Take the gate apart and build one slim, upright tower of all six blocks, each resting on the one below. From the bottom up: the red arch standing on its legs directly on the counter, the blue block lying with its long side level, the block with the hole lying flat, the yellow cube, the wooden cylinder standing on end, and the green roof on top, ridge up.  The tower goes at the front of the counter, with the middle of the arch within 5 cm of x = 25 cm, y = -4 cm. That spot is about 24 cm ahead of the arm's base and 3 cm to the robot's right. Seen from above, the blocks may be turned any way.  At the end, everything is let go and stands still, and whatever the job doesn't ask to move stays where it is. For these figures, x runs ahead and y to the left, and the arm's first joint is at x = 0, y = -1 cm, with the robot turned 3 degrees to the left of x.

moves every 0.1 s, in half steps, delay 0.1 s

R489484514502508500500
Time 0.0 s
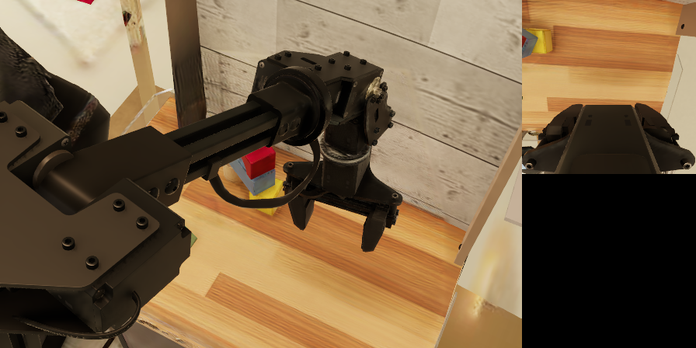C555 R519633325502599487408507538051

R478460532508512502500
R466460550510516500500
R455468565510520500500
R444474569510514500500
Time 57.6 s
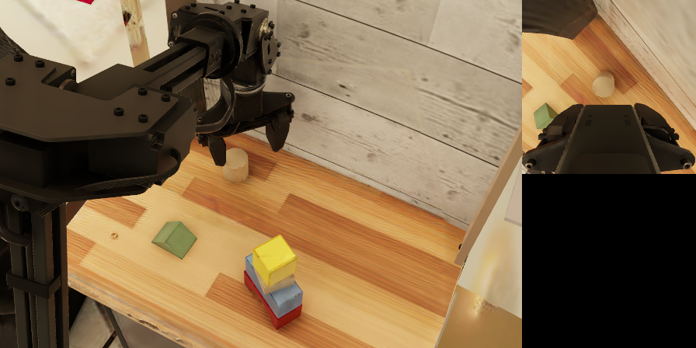C555 R498644355499600498406498465050

R473510515502494498500
R473510513502492500500
R473508513502492500500
R473510511500492500500
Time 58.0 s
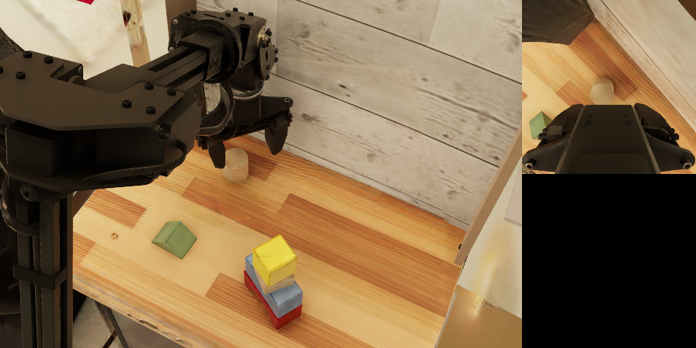C555 R498647356499600499406499466050

R473512511500492500500
R473506513502492498500
R473500511502492498500
R473494511502492500500
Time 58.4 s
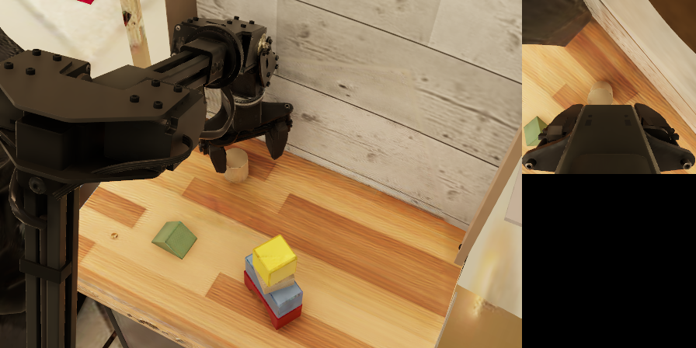C555 R498650356500600499406499466050

R471494511502492500500
R474494509500492500500
R476494510500492498500
R480494506500494500500
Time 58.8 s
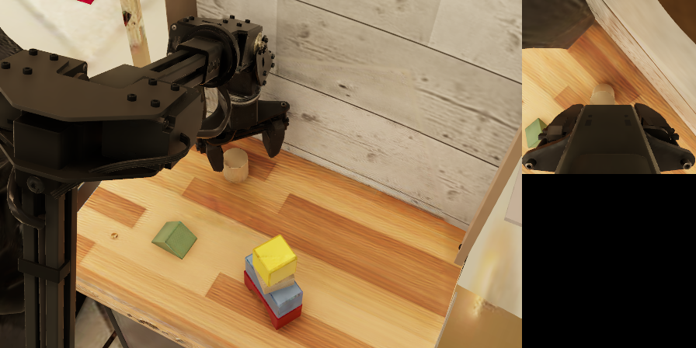C555 R496650357500600500406500465050

R487494504
R495498503
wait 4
R509510496
R516516493
R518516491
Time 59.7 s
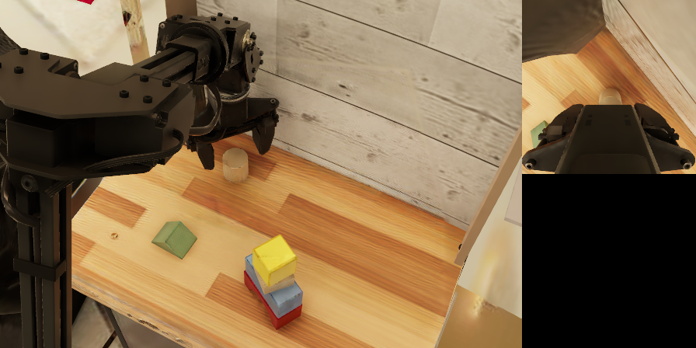C555 R494650357500600500407500463050

R517520495
R515524495
R515524495
R516522493
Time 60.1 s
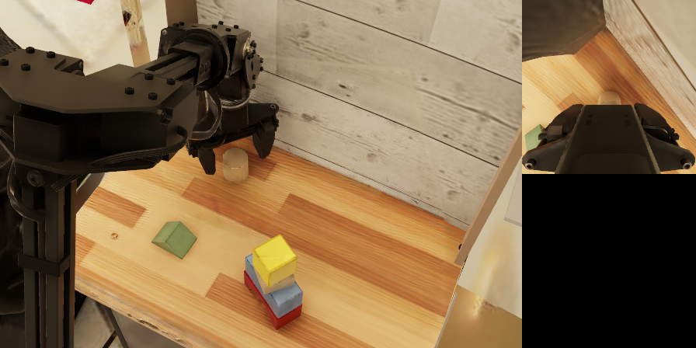C555 R494653358500600500408500462050

R515520495
R515520497
R514518492
R514510492
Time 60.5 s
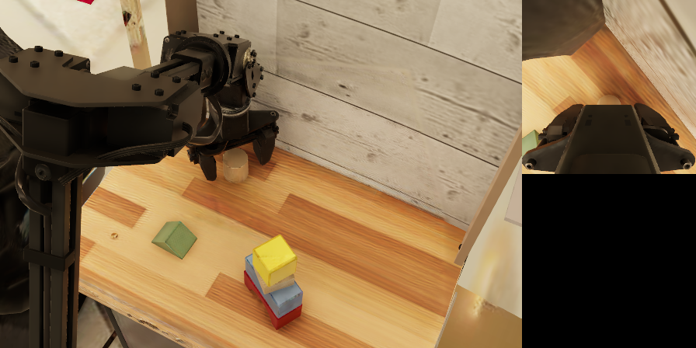C555 R494655358500600500408500461050

R515506495
R515504497
R515504497
R515504497
R511502496
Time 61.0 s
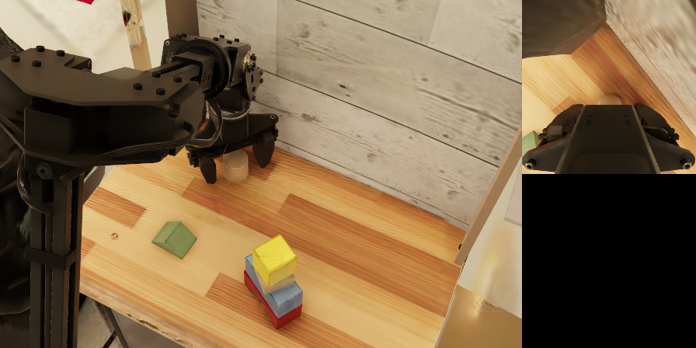C555 R494656357500600500408500461050

R506502499
R504502499
hold
hold
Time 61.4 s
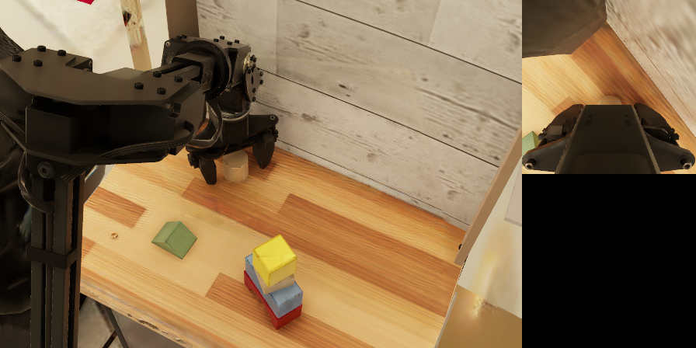C555 R494657357500600500408500461050

hold
R502498500500500498466
R502498500500500500466
R500500500502502500479
R500500500500500500490
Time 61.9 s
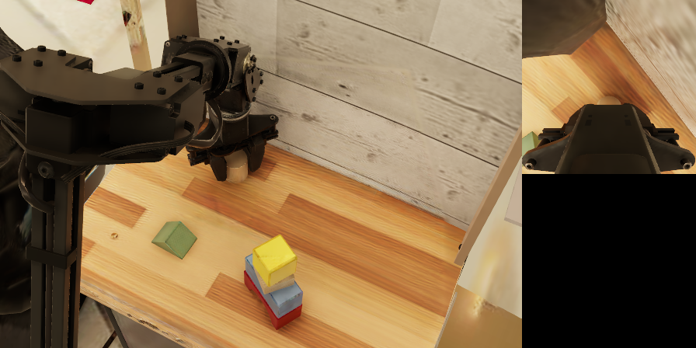C555 R494657357500600500408500461027

R500500498500500500490
R500500500500500500490
R500474498
R500448498
R504416489
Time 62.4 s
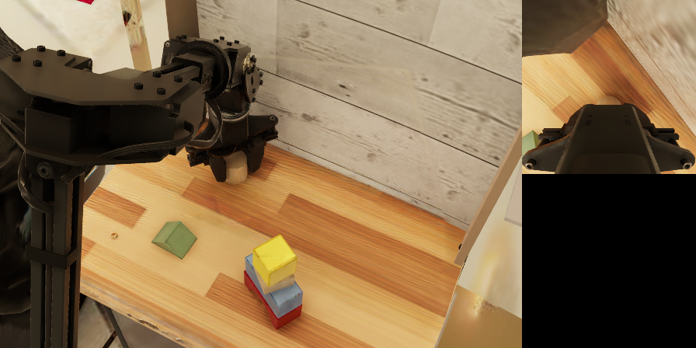C555 R494657357500600500408500461027

R507390483
R513386466
R522390451
R532408427504504499490
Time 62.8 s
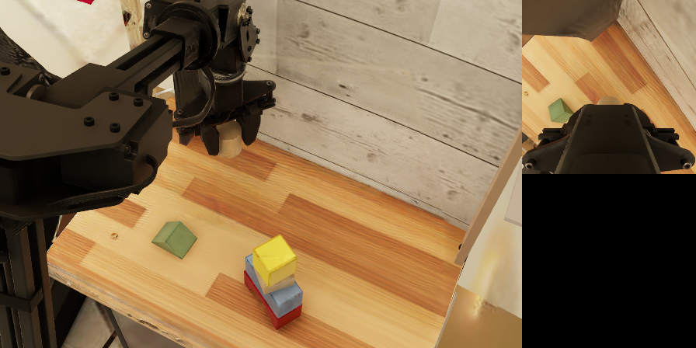C555 R494637352499600499409498459027

R535424411502506498490
R535448411502506498490
R532464421
R530476426
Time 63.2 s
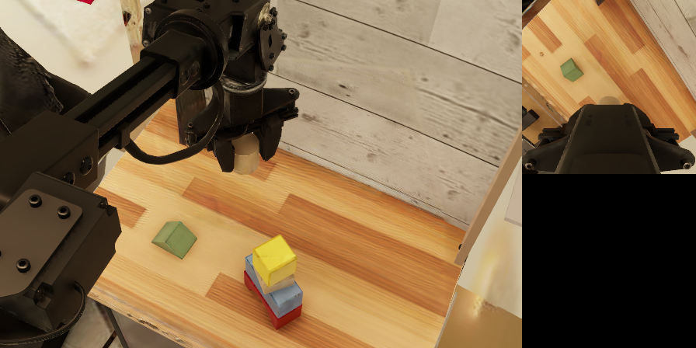C555 R498625337499600500409499459027

R522482451
R518494457
R517502454
R519504455
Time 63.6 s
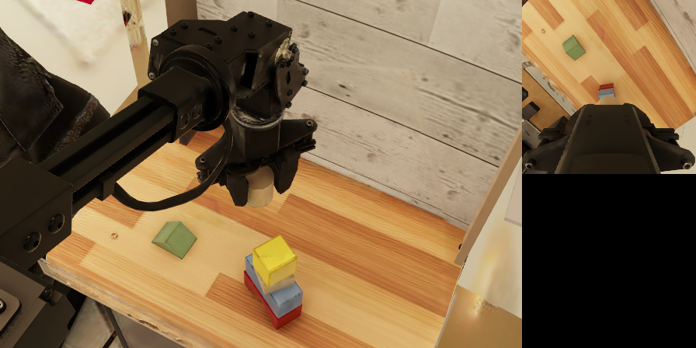C555 R501623328498600499409498459027

R517500463
R515498472
R512506482
R510510490
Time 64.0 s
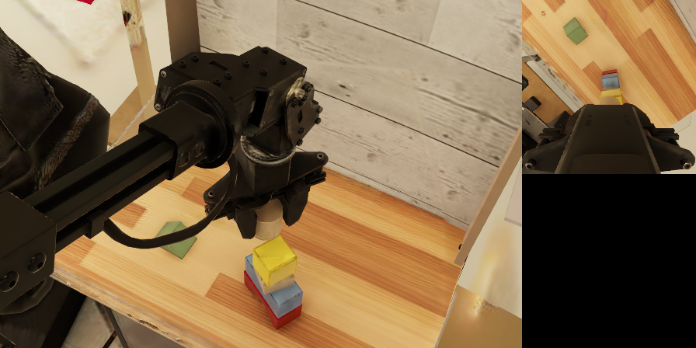C555 R503624322498600499408498460027

R508512491
R509512494
R508514491
R508514491
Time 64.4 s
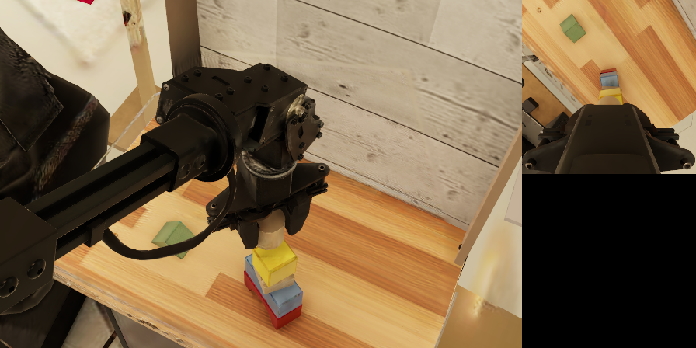C555 R503626321499600500408499460027

R507508493
R507502495
R507498497
R509500498
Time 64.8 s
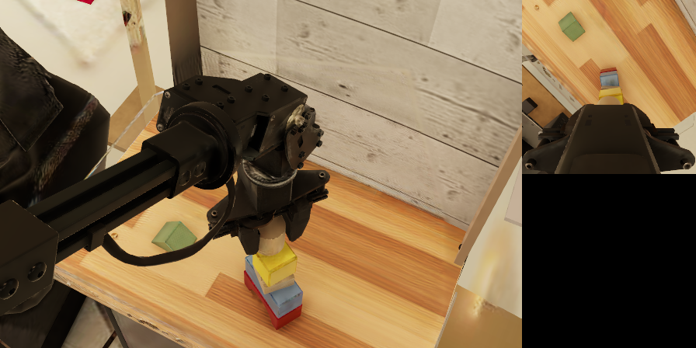C555 R504628320499600501408500460027

R507500497
R507498497
R505500497
hold
hold
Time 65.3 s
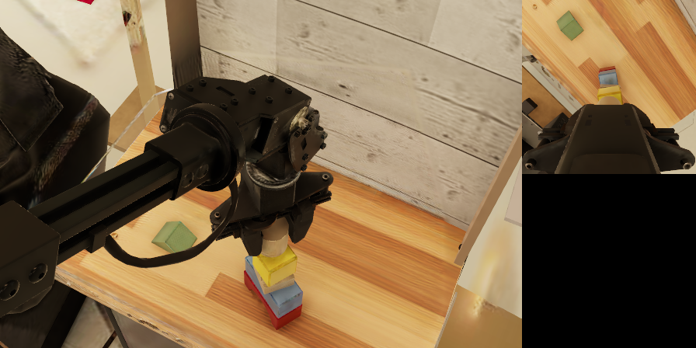C555 R504628320499600501408500461027

hold
R500506498
R501512496
R499510496
R498510498
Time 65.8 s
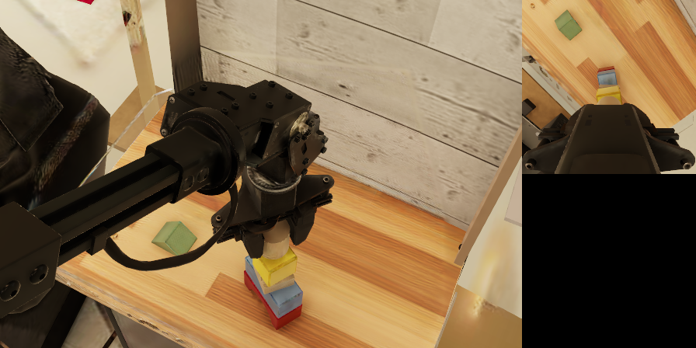C555 R504629319500600501408500461027

R500514498
R500512498
R500510498
R500512500
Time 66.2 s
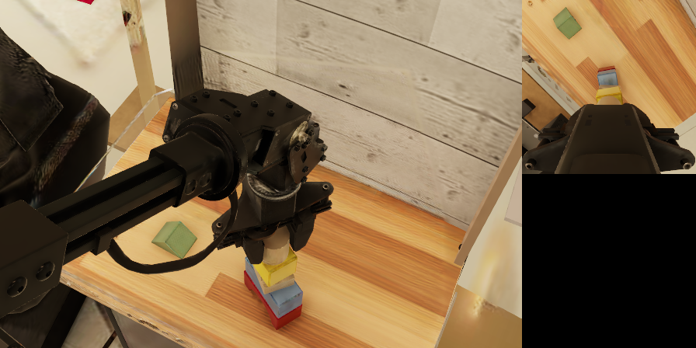C555 R505630319500600501408500461027

R500508500
hold
hold
R498504500
hold
hold
R498504498
hold
hold
R500500500
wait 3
R500498500500500500525
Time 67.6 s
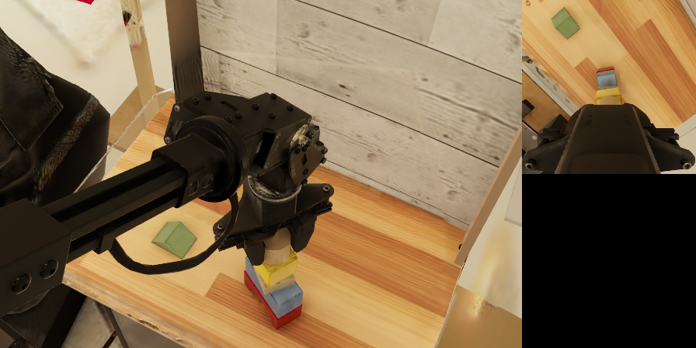C555 R505631319500600502408501461027

R500492500500500500525
R500492500500500500517
R502490502
R502470502
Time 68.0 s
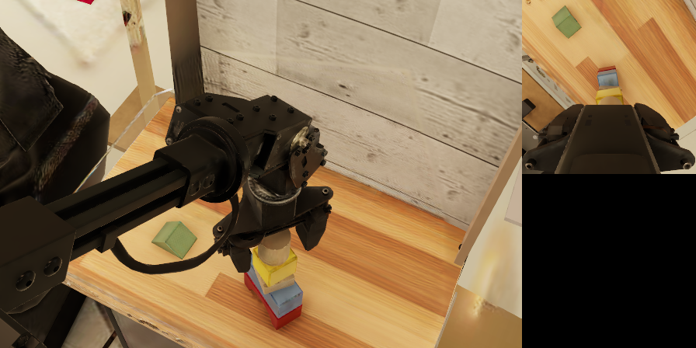C555 R504632319499600501408500461050

R502450500
R490458531505488497500
R477472559505476497500
R474484550502478498500
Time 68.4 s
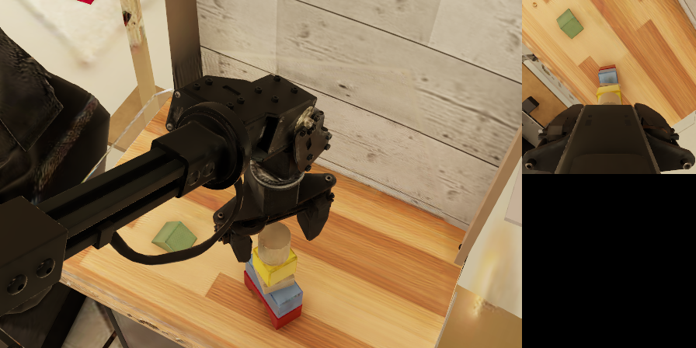C555 R505627320499600500408499461050

R458502549500472498500
R441514554500464500500
R443514554500466500500
R438520547502466498500
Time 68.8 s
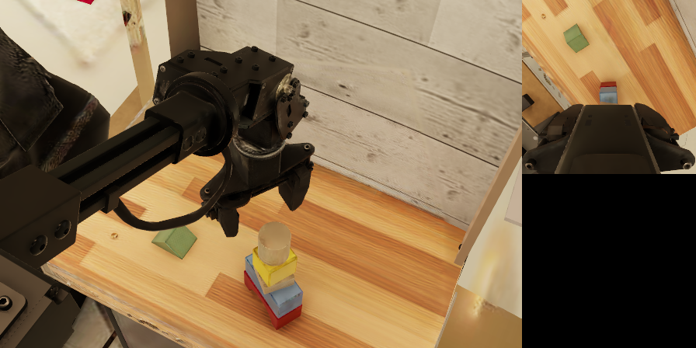C555 R500629327498600499414498449050

R431528542504462499500
R431526532502466500500
R429530521500466500500
R428538517500464498500
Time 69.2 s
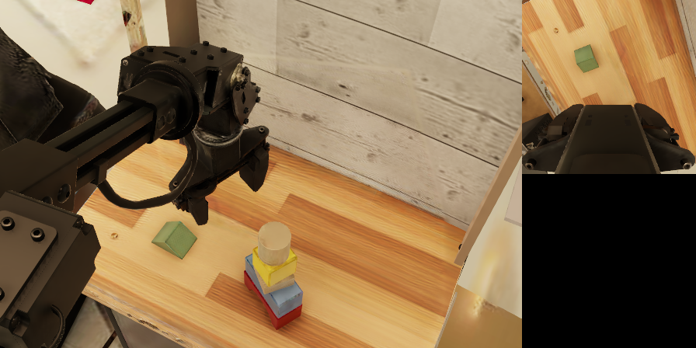C555 R492634333500600501424500436050

R432534514500466500500
R445532510500468500500
R456530508502472500500
R460530505500474500500
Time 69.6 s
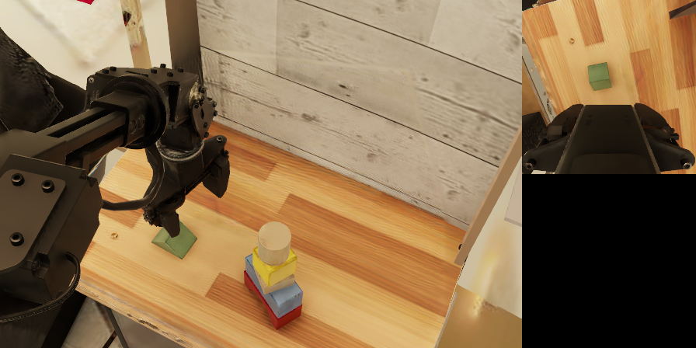C555 R484642335500600501435500424050

R462524507500478500500
R468514508500482500500
R475510505502486500500
R478510506502486500500
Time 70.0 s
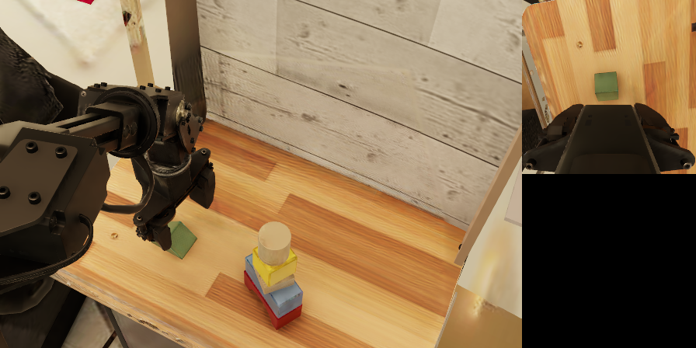C555 R482647335500600499441499419050

R477510506500486500500
R478510506502488500500
R478510508502488500500
R480510506502488500500
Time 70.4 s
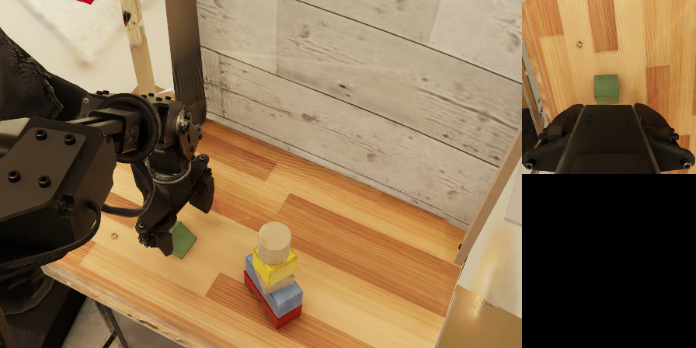C555 R481650335500600500444500417050

R480506506502488500500
R478498506502490500500
R478494506502492500500
R480494508502492500500
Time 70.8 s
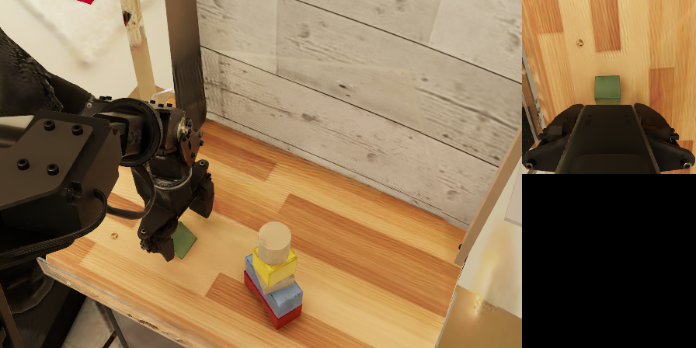C555 R481652334500600499446499416050

R480494508502492500500
R480494508502492500500
R484496507
R491496504
R495496503
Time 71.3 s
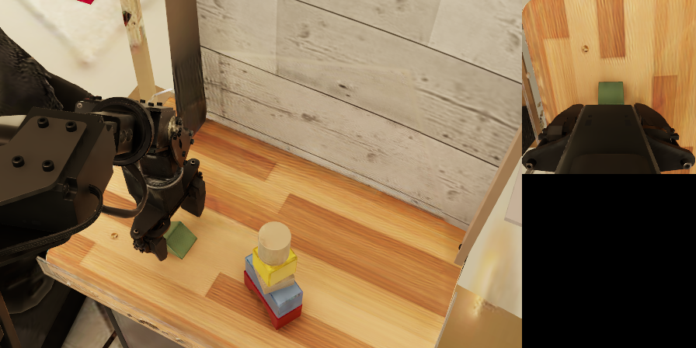C555 R479652335500600499449499414050

hold
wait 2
R499508506
R500512510
R500510510
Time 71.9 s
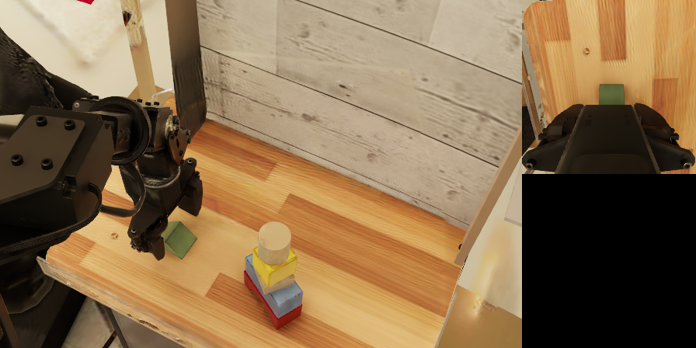C555 R479652335500600499449499414050

R501512506
R499514504
R502516502
R500518502
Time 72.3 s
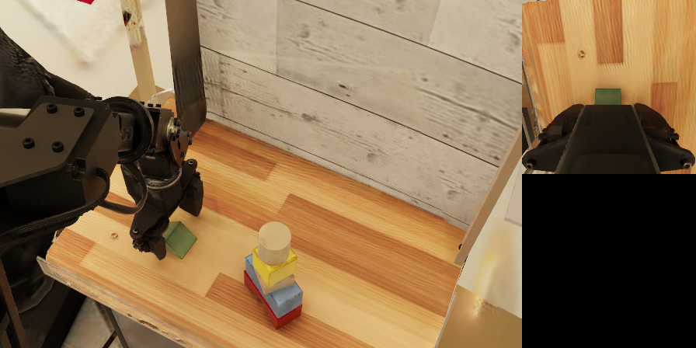C555 R479655336500600499449499414050

R500516500
R500510498
R500504500
hold
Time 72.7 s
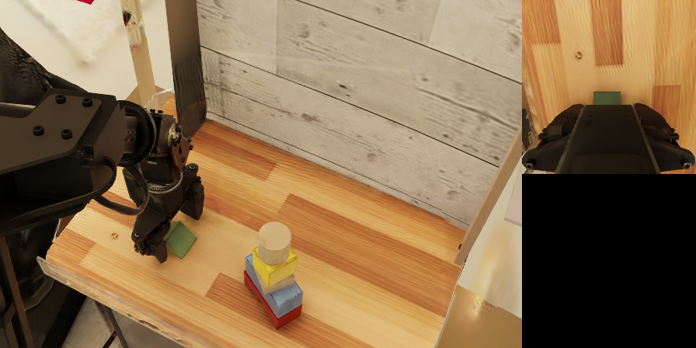C555 R479657336500600499449499414050

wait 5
R500500500500498498467
R500500500500500498467
R502500500500500498480
R502500500500498500490
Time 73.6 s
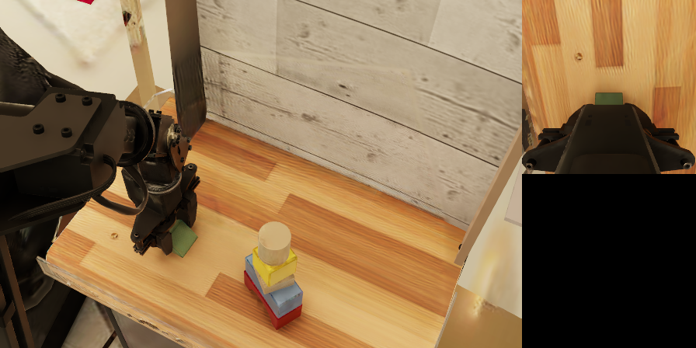C555 R478657336500600500449500414028

R500500498500500500490
R502500498500500500490
R502474500500504500490
R502448500500506500490
R507416497500514500490
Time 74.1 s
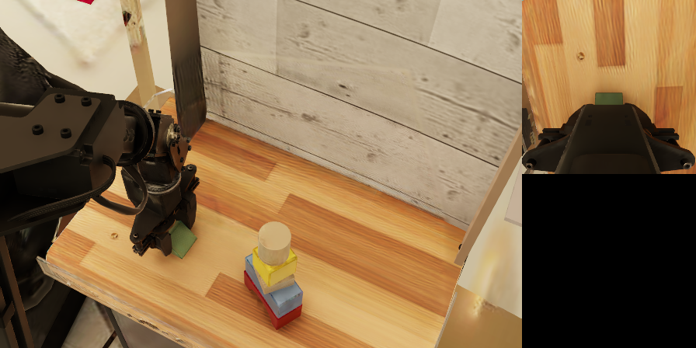C555 R478657336500600499449499414028

R513392498504524499490
R526382493506528499490
R538384485506528499490
R556392474504530499490
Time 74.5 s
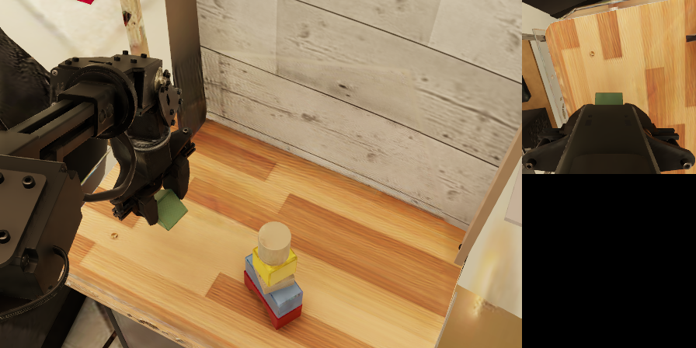C555 R478639335498600497440496420028

R574400463505532497490
R585424459505532497490
R582448457502528498490
R578460456500526498490
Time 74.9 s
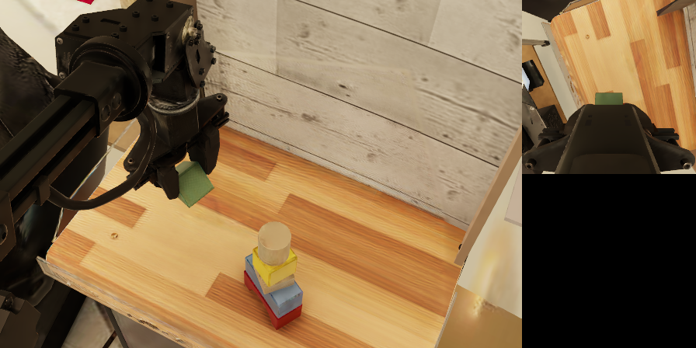C555 R487620330498600499429498430028

R559472467500522498490
R555488468500520498490
R553498465500518500490
R554500463500520500490
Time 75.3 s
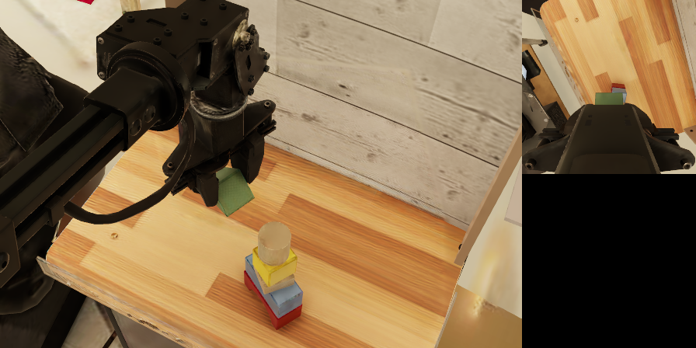C555 R495617325499600499423499436028

R549500467500518500490
R540500473500514500490
R529508477500512500490
R522514482500512500490
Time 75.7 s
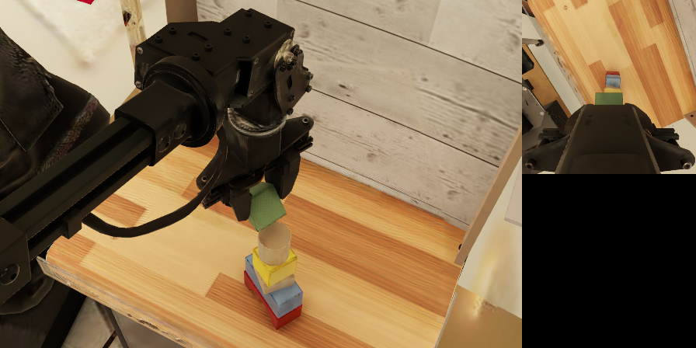C555 R501617322499600500419499441028

R518516483500510500490
R517516485498510500490
R517514485498510500490
R517514485500510500490
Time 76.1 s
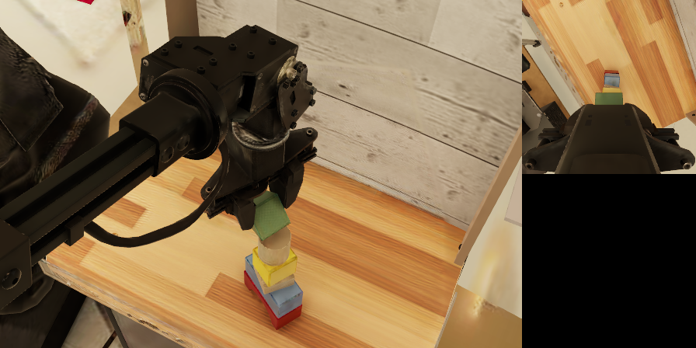C555 R502619322499600501419500442028

R517512485500510500490
R517506485498510500490
R515504487498508502490
R515502487498508502490
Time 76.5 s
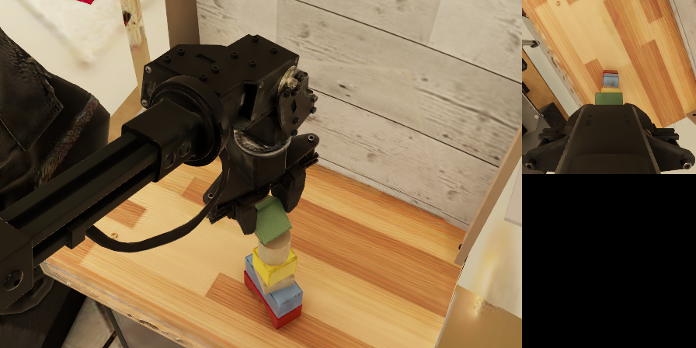C555 R502620321500600501418501442028

R515502487498508502490
R515502487498508500490
R512502490500506500490
R505500493
R503500496
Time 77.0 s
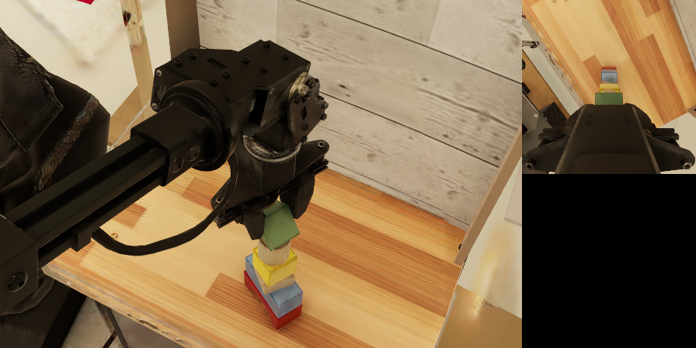C555 R504621320500600501417500445028

hold
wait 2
R498506500
R496510499
R498514500
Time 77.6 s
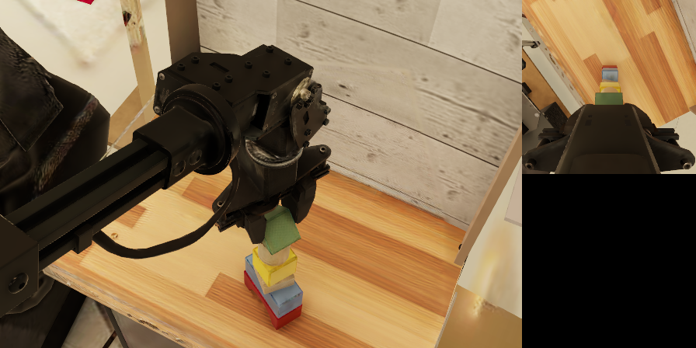C555 R504621320499600501416500446028

R498514502
R500514502
R500514502
R500508502
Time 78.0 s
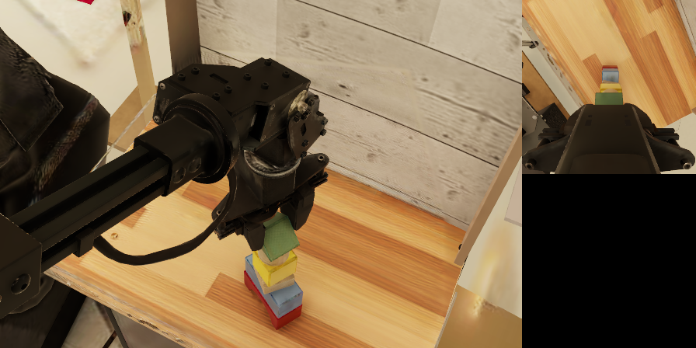C555 R504624319500600501416500446028

hold
R500504502
R500502502
hold
hold
R498504502
hold
R500500500
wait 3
R500496500500500500523
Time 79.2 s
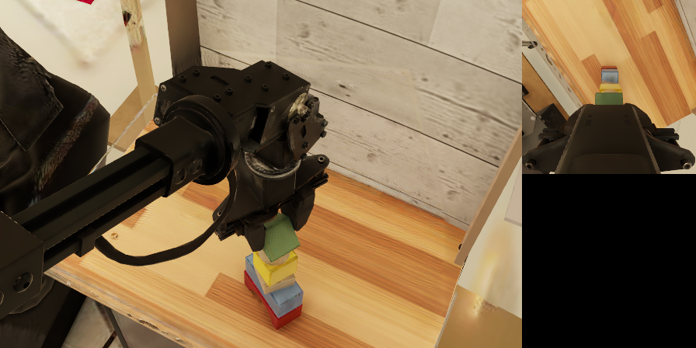C555 R504624320500600501416501446028

R500492500500500500523
R500492502500500500516
R500490502
R500480502
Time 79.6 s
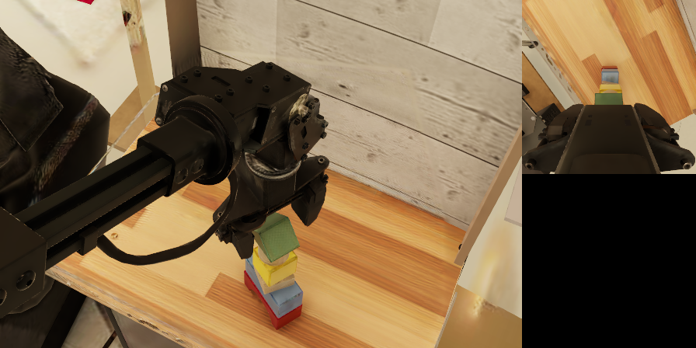C555 R504624320500600501416500446050

R500472500
R502450502
R502432502
R502430502
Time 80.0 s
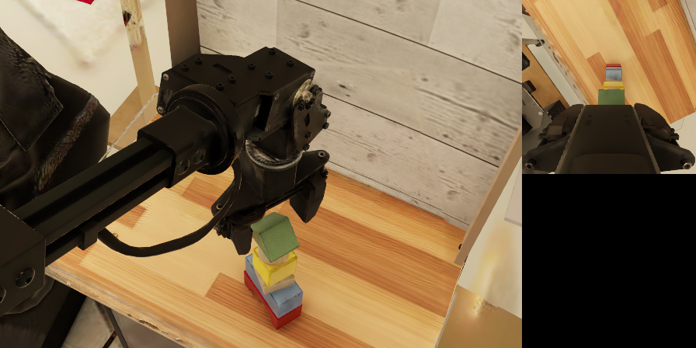C555 R504622319497600498416497446050

R502434502
R500458502
R500478500
R500488500
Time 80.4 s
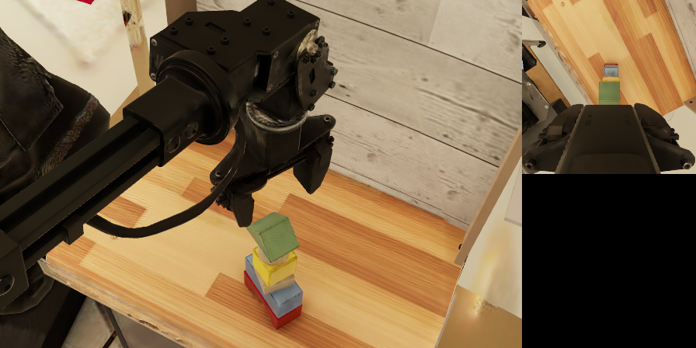C555 R504612320498600499416498445050

R498488500
R500488498
R500488498
R500490500
R500494500
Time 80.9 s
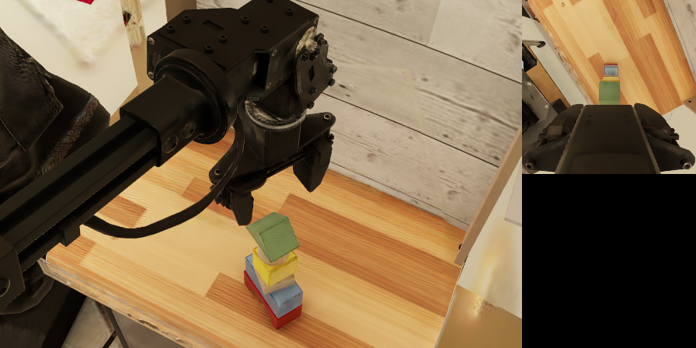C555 R504611320498600500416498445050

hold
hold
hold
hold
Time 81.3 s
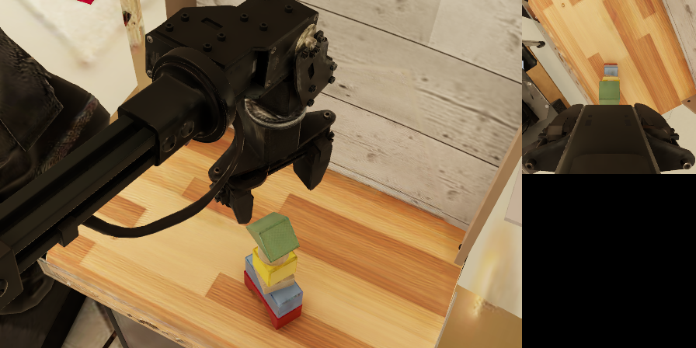C555 R504611320499600500416499445050

hold
hold
hold
hold
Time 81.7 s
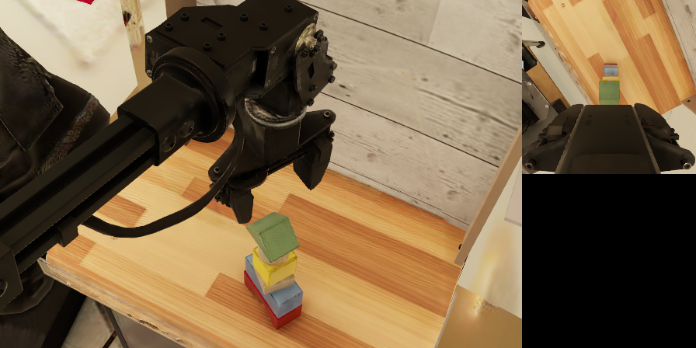C555 R504611320499600500416499445050

hold
hold
hold
hold
